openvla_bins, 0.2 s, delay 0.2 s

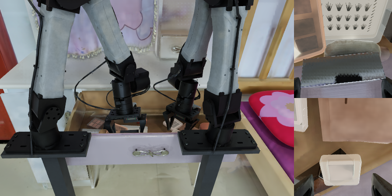R 111 118 748, -15 91 39, 78 35 -51, 66. L -64 127 701, 10 95 31, 99 -9 -5, 89. Camera 413, 3 -84 -55

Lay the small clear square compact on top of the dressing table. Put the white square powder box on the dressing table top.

128 129 128 128 128 128 174 128 129 129 128 128 128 229
